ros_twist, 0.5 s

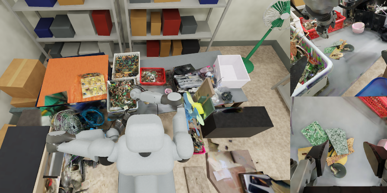R 645 -28 114, 49 -36 -79, 30 -79 54, 52. L 392 84 232, 79 -51 -35, -54 -84 0, 99. Camera -154 -2 1408, 51 0 -86, -2 -100 -1

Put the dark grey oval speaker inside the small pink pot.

right_twist: {linear: {x: -0.102, y: -0.090, z: -0.031}, angular: {x: 0.06, y: 0.44, z: 0.25}}
right_gripper: {position: 0.052}
left_twist: {linear: {x: 0.000, y: 0.000, z: 0.000}, angular: {x: 0.00, y: 0.00, z: 0.00}}
left_gripper: {position: 0.100}
